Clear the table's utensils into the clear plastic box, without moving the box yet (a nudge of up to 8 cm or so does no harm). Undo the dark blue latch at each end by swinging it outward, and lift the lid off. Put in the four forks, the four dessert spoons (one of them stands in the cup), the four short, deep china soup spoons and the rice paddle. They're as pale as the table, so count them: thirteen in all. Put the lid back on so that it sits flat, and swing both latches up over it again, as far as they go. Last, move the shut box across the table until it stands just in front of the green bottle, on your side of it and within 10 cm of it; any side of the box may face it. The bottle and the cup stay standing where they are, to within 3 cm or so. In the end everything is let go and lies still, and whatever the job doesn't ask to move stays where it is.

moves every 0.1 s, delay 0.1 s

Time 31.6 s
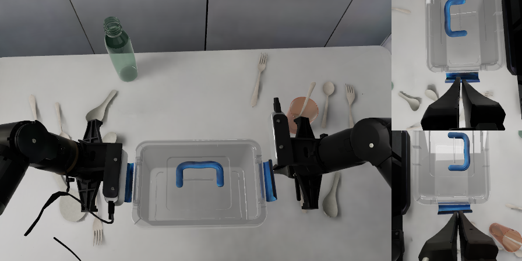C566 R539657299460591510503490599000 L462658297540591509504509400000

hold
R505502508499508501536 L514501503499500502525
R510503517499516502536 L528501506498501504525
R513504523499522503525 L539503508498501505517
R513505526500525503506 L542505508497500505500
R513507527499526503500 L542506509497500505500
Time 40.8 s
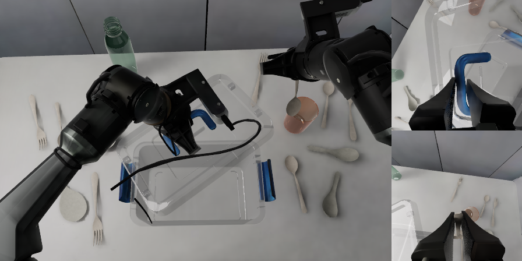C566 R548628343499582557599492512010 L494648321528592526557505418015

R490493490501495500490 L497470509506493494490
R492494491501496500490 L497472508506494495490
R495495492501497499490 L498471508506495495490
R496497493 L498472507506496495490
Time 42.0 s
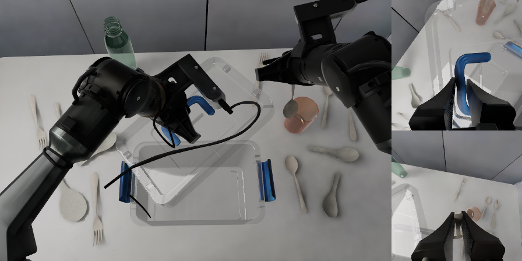C566 R545626340497581559598491517010 L493642324531590532564505424015

L501498500
hold
hold
L490504509499494501490
L478507517498488501490
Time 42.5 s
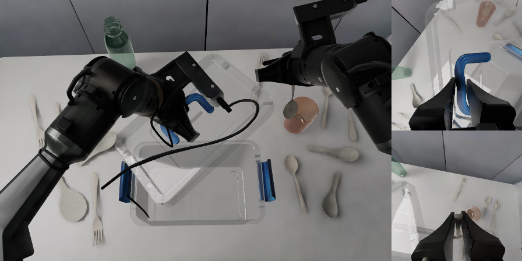C566 R545626340497581559598491517010 L492640324531589533565505424015

L470511526497482501490
L467516530496479502490
L470519532496477502490
L473519533496476501490
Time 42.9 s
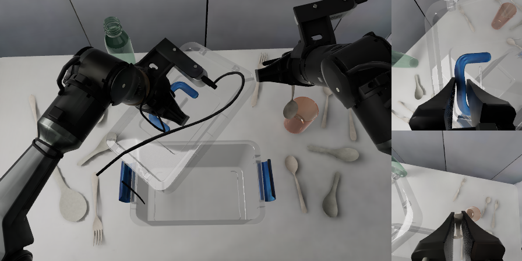C566 R545626340497581558598491517010 L484642332525590536578503438015

L480519536497476500490
L485520539498477499490
L495520540500479497490
L503520540502480495490
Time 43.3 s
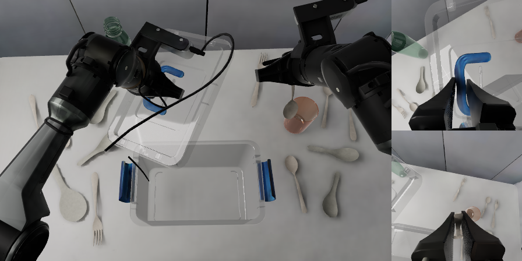C566 R545626340497581558598491517010 L478647343516591539592500461015

L512520539503481493490
L518519539503481492490
L520524535501481492490
L520529531499481492490
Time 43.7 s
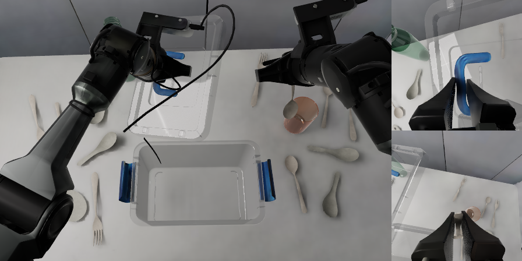C566 R545626340497581558598491517010 L481654355513589543598493483015

L517536523497487495490
L514540519496493499490
L509543513495498502490
L507544509495500504490
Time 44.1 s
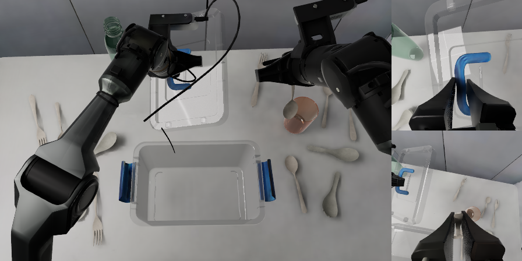C566 R545626340497581558598491517010 L486665363512590542599488498015

L504546503494500505490
L503546501493500505490
L502547500493501505490
L502546500493501505490
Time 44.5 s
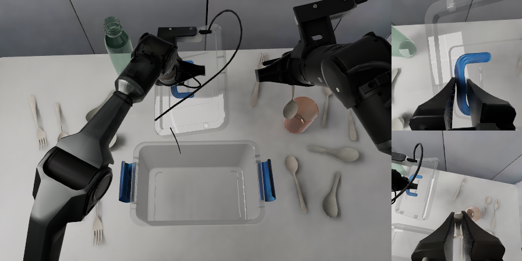C566 R545626340497581558598491517010 L487679365508593535600491500015

L501545499493501505490
L501541498494500504490
L501533497495500504490
L501527497496501503490
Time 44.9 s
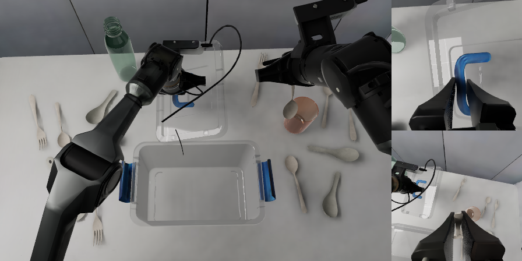C566 R545626340497581558598491517010 L487693365505596529600495501015

L501522498497501503490
L501519498497501503490
L501517498498501502490
L500515497498501502490
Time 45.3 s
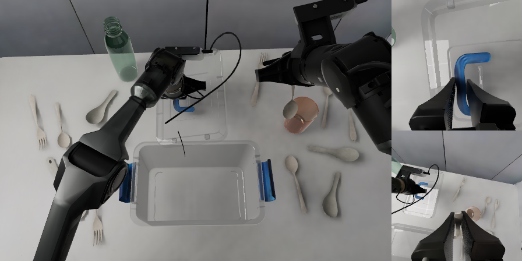C566 R545626340497581558598491517010 L487699365504596526600496501015

L500514497498501502490
L501515497498501502490
L501515498498501502490
L501514498498501502490
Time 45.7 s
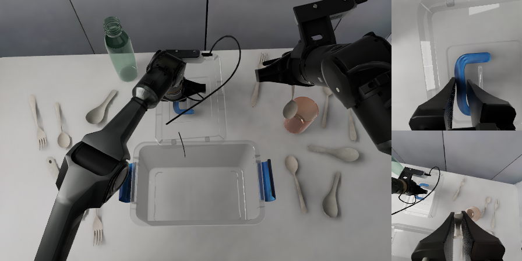C566 R545626340497581558598491517010 L486702365503597525600497501015

L501510498
L501507497
L501505496
L501504496
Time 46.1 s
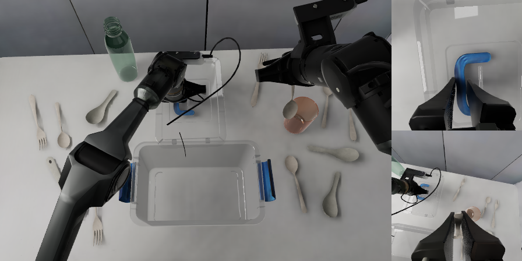C566 R545626340497581558598491517010 L487704365502597524600497502015

L501505496
L501505496
L500504497
L499504498
L499503499
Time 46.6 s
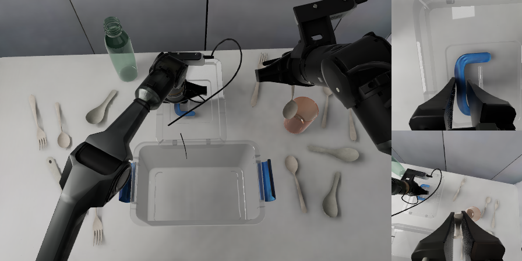C566 R545626340497581558598491517010 L487704364502597524600498501015

L499503499
L499502499
L499502499
L499502499
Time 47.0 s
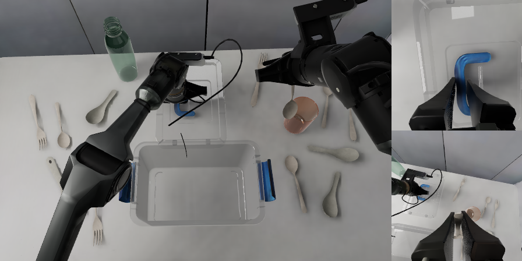C566 R545626340497581558598491517010 L487704364502597524600498501015

L499502499
L499502499
L499502499
L500502499
L500502499
hold
R488506494499497500490 L500501499500500500514
R476512488497495499490 L500501499500500500514
R466516484496494498490 L493489495499499500511
R463518483496494498490 L488475491499497500500
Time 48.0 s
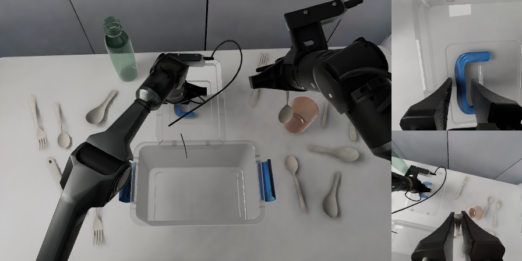C566 R541628337496582557597490521010 L487705364501597523600499501027

R465521482496494498490 L481468485499496500515
R466525482495494497490 L474463484500494499515
R467526483495494497490 L468468483500492498507
R466526484495494496490 L466475483500491498500
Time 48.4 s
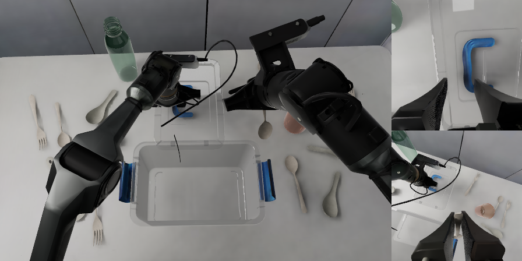C566 R529633331493584554595489530010 L481698357498598518600501503042

R468528483494494496490 L466480482500491498500
R470531482494494495490 L467483480500491497500
R474534481493495494490 L467485480501491497500
R476535481493495494490 L467486480501491497500
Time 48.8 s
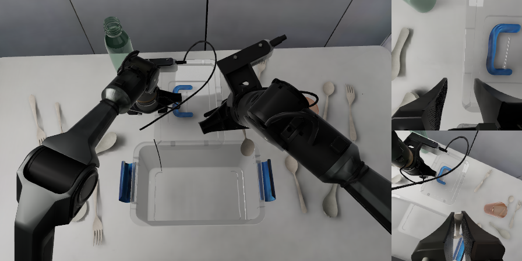C566 R519641325493587548591487538010 L469693349496599514599502512042

R478537482493495493490 L467487481501491497500
R480539481492495492490 L467489480501490497500
R483541482492495491490 L467490480501490497500
R486542482492495490490 L467492480500490497500
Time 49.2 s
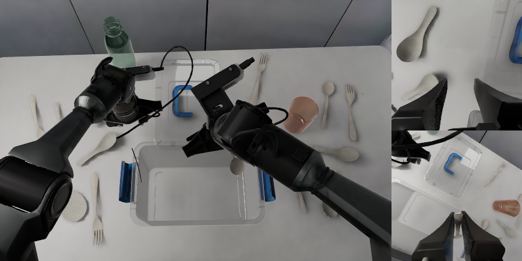C566 R512651318496591541587483546010 L457691340496599511598502520042

R489543481492496490490 L466493480500491497500
R491543481492496489490 L466494480500491497500
R492544481493496490490 L466494480501492497500
R492544481494495490490 L466495480501492498500
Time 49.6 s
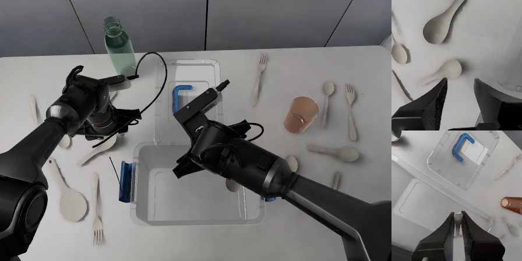C566 R508664312504594534582478553010 L446690331496600507595502530042

R493544481495495491490 L466495479501492498500
R492543482495494492490 L466495479501492498500
R493544484496495493490 L466496479501492498500
R494544486496495493490 L466496479501492498500
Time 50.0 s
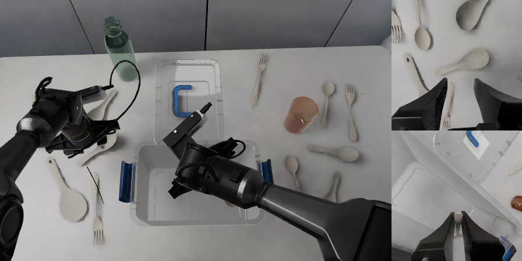C566 R505677306510595529576474560010 L434690322497600504592502538042

R496546491498497495490 L466496479501492498500
R499545495499499497490 L468496480501493498500
R500534498 L477496487501495498500
R501520499 L481496490502496498500
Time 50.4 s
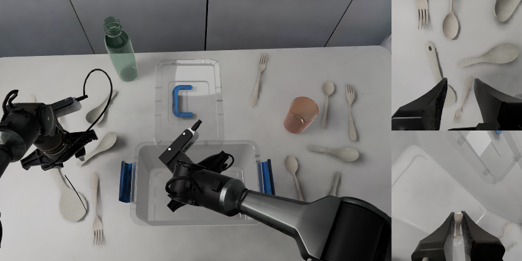C566 R504690303513595528572472564010 L423690314498600501589502546042

R501511499 L483496492502496499500
R501510498 L483497491502496499500
R501509497 L485497493502496499500
R501509497 L489497495502497499500
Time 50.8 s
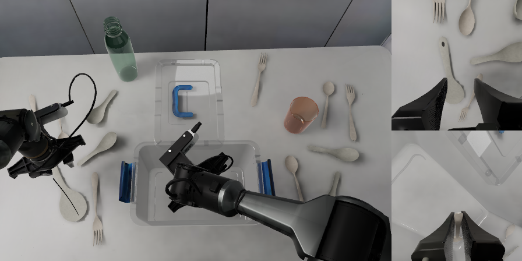C566 R504692304513595528572471564010 L418690310499600499587501549042

R501509497 L491497497502497499500
R501508497 L492497498502498499500
R501506497 L492497497502498500500
R501503498 L492497497502498500500
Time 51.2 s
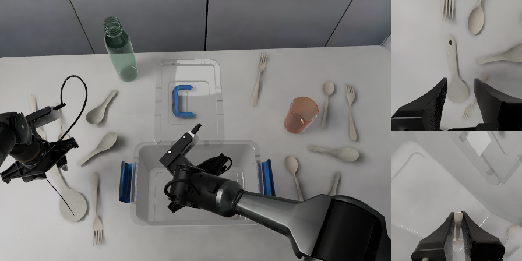C566 R504694303514595528572471563010 L415690308500600499586501551042

L492497496502497500500
L493497498
L496497500
L498497501
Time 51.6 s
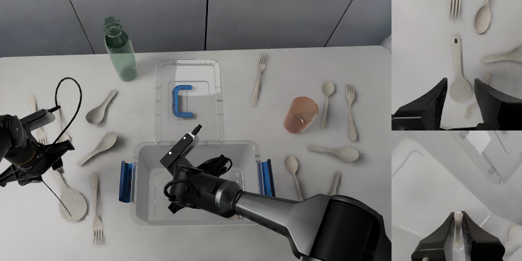C566 R504694303514595528572471563010 L413690307500600498585501553042

L498497502
L498497502
L498497502
L499497502
L499498502
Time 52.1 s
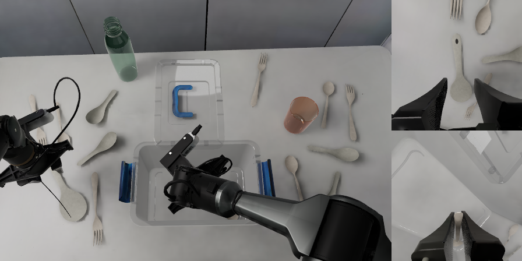C566 R504694303514595527572471563010 L413689307500600499585501553042

hold
hold
hold
hold
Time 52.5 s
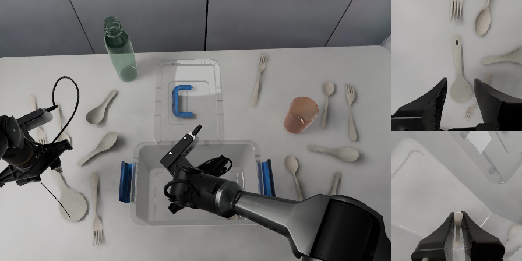C566 R504694303514595527572471563010 L412689307500600500585500553042

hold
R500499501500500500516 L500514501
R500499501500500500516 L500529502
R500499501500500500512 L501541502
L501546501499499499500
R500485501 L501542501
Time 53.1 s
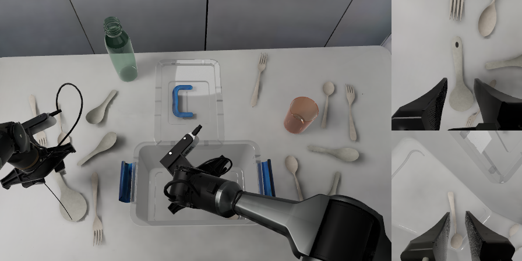C566 R504694303514595527572471563024 L412697307500600501584500554042

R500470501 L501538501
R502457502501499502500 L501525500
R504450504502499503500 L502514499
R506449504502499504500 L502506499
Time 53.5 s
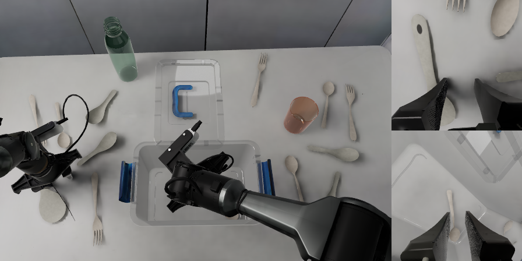C566 R504687303513595527572472563024 L412707308500600501584499555042

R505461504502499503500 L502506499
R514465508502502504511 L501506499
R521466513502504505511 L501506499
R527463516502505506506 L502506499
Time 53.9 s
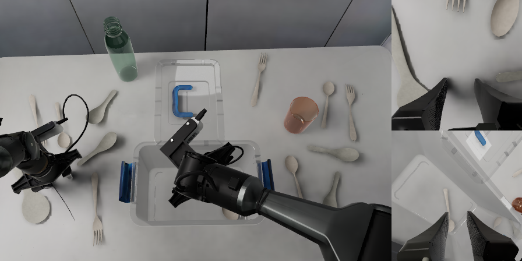C566 R506675304509595529573474563032 L412707308500600501584499555042

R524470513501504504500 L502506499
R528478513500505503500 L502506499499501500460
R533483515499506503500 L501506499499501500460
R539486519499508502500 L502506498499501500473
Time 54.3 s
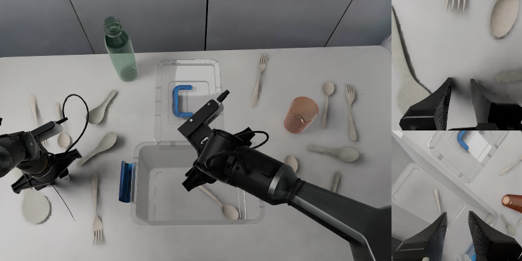C566 R513666309505595530578477559035 L412707308500600502584499555017

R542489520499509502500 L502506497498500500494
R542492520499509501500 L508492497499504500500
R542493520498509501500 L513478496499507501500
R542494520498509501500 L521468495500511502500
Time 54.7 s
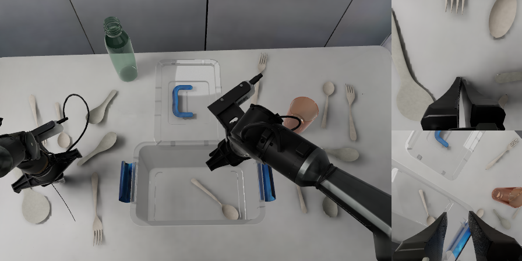C566 R526663316506596528584480551035 L413706308500600502585499553000

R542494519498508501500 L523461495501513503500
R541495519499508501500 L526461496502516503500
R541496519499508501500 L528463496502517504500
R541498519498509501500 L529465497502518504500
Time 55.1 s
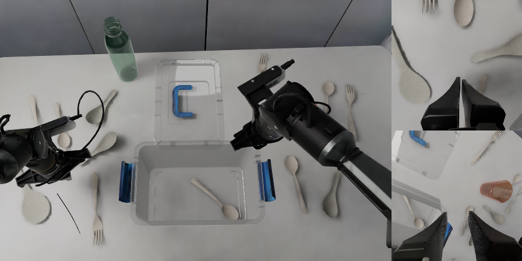C566 R539663323508597525589482542035 L421696307499600504591499541000

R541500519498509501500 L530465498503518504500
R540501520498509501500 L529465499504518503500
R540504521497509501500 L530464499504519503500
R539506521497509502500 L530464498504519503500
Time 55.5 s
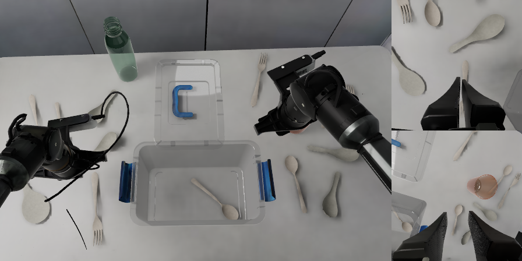C566 R552663329509597522593484533035 L432686307498600508598501522000

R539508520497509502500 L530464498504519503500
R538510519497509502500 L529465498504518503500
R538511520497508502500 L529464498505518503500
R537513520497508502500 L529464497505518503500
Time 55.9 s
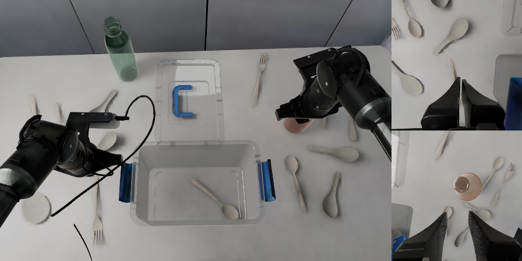C566 R565667335509598516596487523035 L443677306498599513600502501000

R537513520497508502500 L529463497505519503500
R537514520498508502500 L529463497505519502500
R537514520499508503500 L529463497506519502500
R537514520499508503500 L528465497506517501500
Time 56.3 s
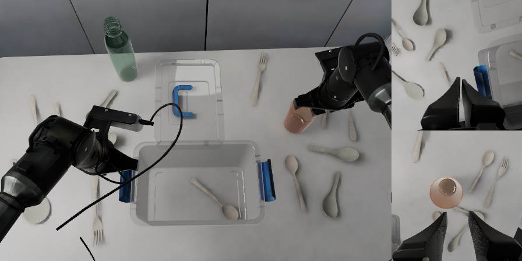C566 R577673340508599511598490515035 L453667305500598517598504481000

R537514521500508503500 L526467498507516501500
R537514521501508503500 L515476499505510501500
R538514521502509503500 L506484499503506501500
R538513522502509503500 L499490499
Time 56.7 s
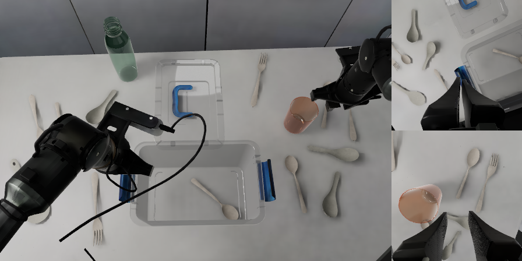C566 R589679345506600508600493505035 L461660305503597522594505466000

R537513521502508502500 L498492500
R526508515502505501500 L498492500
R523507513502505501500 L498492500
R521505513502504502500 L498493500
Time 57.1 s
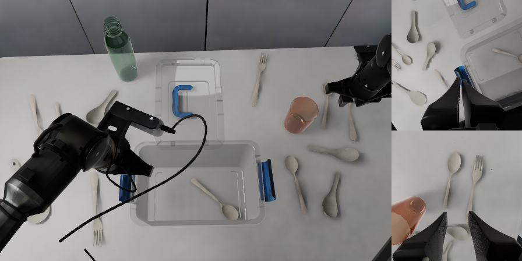C566 R599684350505600507600496497035 L461659305503597522593505465000

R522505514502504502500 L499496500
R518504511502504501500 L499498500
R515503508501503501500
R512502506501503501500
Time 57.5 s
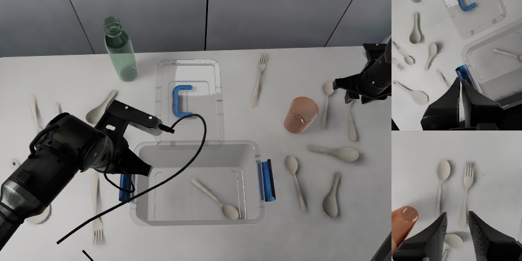C566 R605687354503600508600497492035 L461657305503597523593506465000

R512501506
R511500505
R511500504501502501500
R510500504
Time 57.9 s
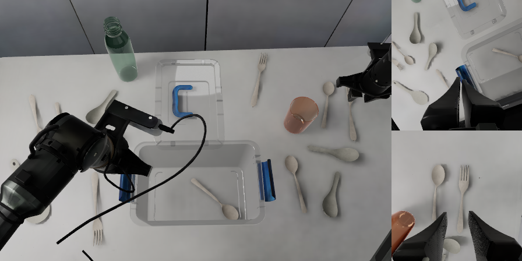C566 R608688356503600509599498490035 L461657305503597523593506464000

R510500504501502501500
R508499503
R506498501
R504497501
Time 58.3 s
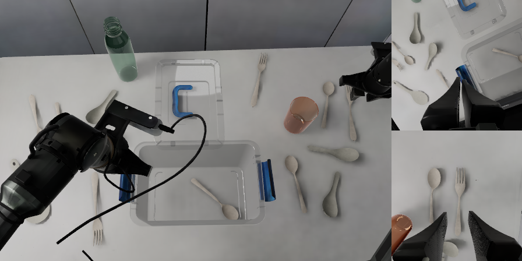C566 R610689357502599510599499488035 L461657305503597523593506464000

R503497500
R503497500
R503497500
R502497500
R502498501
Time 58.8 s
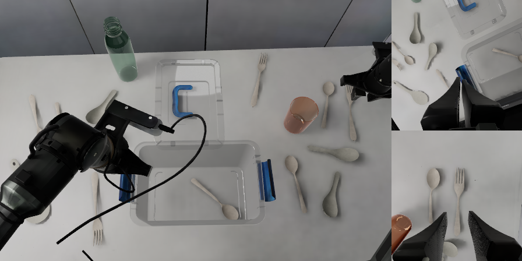C566 R611689357502599510599499488035 L461657305503597523593506464000

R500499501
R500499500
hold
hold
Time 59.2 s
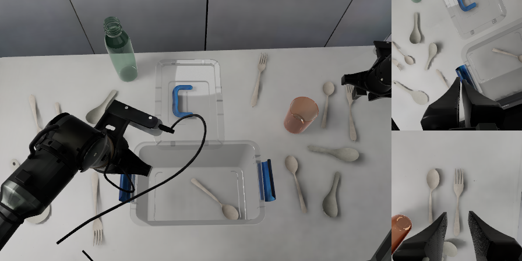C566 R611689357502599510599499488035 L461657305503597523593506464000

R501515500 L487506501499494500540
R501529501499501500500 L474512501498489500540
R501542500 L463518501496486500531
R501548501 L460520502496484500510
R501543501 L461520502496484499500
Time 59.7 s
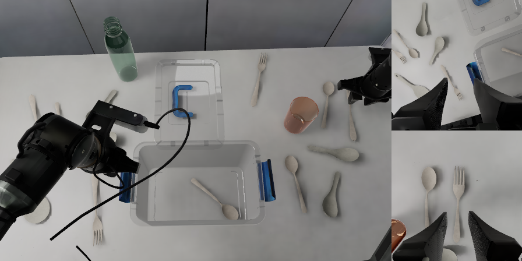C566 R611697357502600509599499488035 L452660305499598521596506474041

R502537501 L463520502497484498500
R501523501 L464520502497485498500
R501512501 L464521502497485498500
R501505501 L463521501496485498500
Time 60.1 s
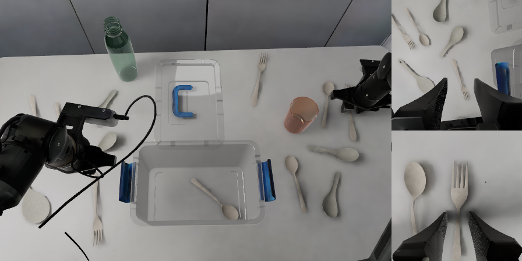C566 R611707357502600508599499488035 L439665306496598517599506492042

R501504500 L463522501496484497500
R500504500500501500464 L463524501495484497500
R500504499500501500464 L463524501495484497500
R499504498500501500479 L463524501495485497500
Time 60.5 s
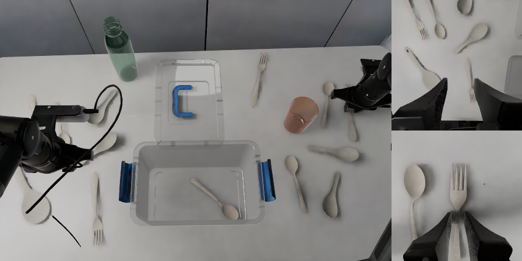C566 R611707357502600510599499487017 L426671306495599513600504509042

R499504498499500500487 L463524501496485497500
R494490495499499500487 L463524501496485497500
R489476492500498500487 L464524500496484497500
R482467488500496500490 L463523500496484497500
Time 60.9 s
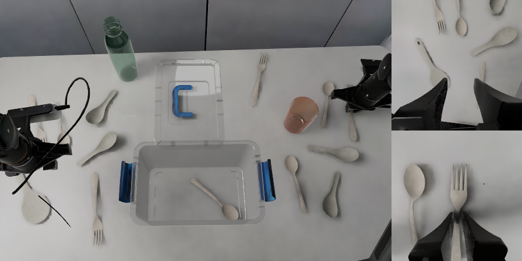C566 R611707357502600510599499487014 L413677307495600508597503526042

R478457489502494500490 L462523501497484496500
R472457488504492500490 L461522503498483496500
R468461485504491500490 L461521505498483496500
R467464483504490500490 L462520505498484496500
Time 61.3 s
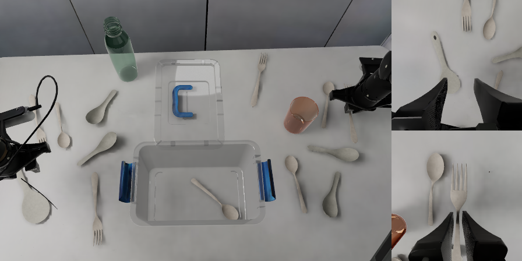C566 R605697352501599510600499492014 L400683306497600503591502542042

R467465485504490500490 L463519504498484496500
R467465486505490500490 L476514503499489497500
R467465486505490500490 L489509503500494498500
R466465484505490500490 L498505502
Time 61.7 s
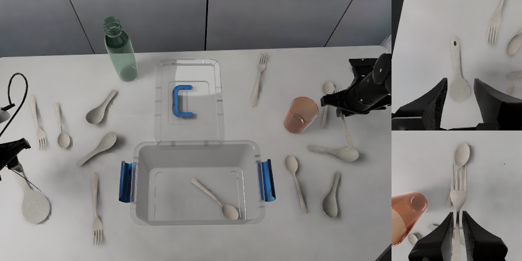C566 R595689345500599512600500501014 L389688307499600500584501555042

R474471489504492500490 L501504502
R474471488504492500490 L501504502
R472470485504491501490 L501504502
R467467482504490501490 L501504502
